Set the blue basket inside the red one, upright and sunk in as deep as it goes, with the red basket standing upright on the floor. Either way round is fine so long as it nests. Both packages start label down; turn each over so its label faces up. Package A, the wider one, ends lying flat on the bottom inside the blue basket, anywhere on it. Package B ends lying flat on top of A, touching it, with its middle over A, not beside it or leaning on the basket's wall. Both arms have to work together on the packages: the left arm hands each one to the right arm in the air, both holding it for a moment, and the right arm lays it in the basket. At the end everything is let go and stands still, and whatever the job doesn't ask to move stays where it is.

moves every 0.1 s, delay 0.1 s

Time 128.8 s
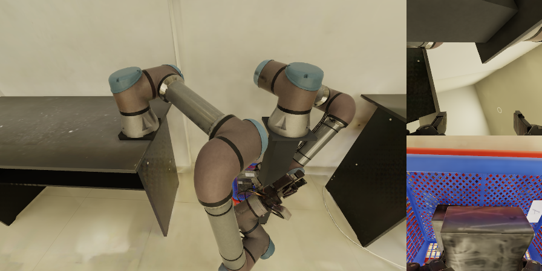C536 R579748444439579505491500400079 L585619344581445521451418471087

R495524501
R496524501
R497521500
R498518500
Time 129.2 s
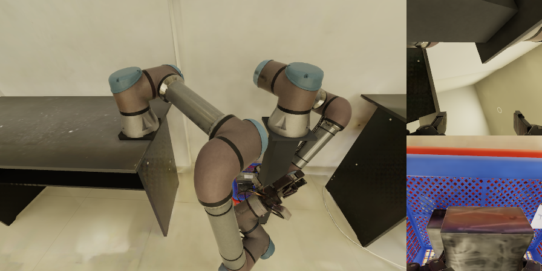C536 R578753444439579505491500400079 L585619344581445521451418471087

R498514500
R499511500
R499508500
R500505501
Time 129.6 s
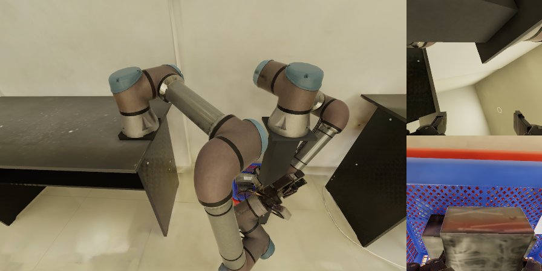C536 R578756444439579505491500400079 L585619344581445521451418471087

R500503501500500500514
R500503501500500500509
R500502500500500500509
R500502500500500500509
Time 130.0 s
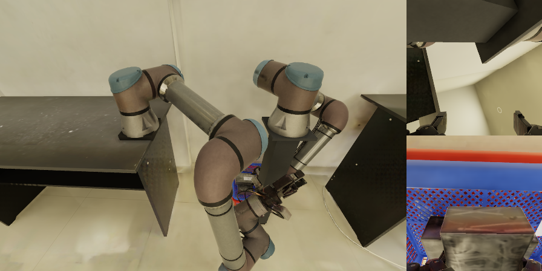C536 R578757444439579505491500400079 L585619344581445521451418471087

R502495500500500500508
R504489500
R507484500
R510480500
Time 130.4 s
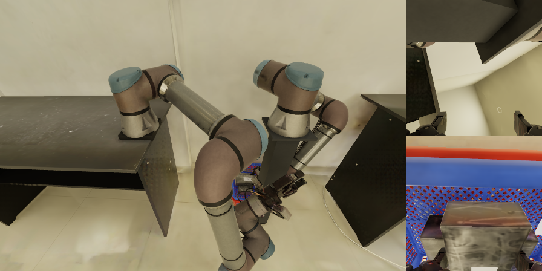C536 R578756444438579505491500400087 L585619344581445521451418471087

R511478500
R511477500
R512477500
R512477500
